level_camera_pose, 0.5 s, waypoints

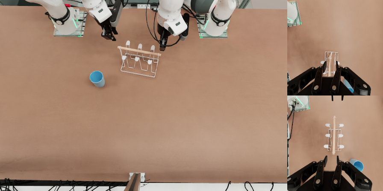R -154 768 598, 26 97 -5, -20 1 -98, 40. L 97 756 530, 0 100 -1, -16 -1 -99, 39. Camera 1039, 0 95 33, 100 0 0
R461692400526597495480501402040 L524689382500600499484499401039

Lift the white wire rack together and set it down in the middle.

R462688399527596495480500402039 L525687385500600500481500402039
